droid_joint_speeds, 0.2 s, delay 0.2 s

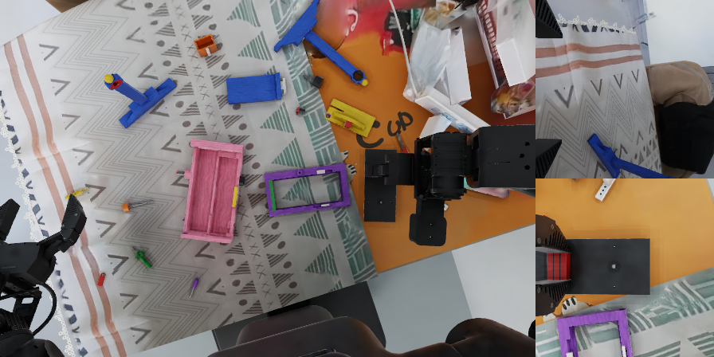R joints -87 -99 115 -140 30 -24 72, 204 -302 48, 0 0 -100, 33 95 0, 32. L joints 30 16 39 -150 13 64 -37, 369 356 122, 78 -18 -60, -23 -97 -2, 108. Camera 271 -55 808, -1 -1 -100, -31 -95 1

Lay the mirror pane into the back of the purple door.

[-0.01, 0.03, -0.01, 0.00, -0.01, -0.01, 0.01, 1.00, 0.00, 0.00, 0.00, 0.00, 0.00, 0.00, 0.00, 0.00]
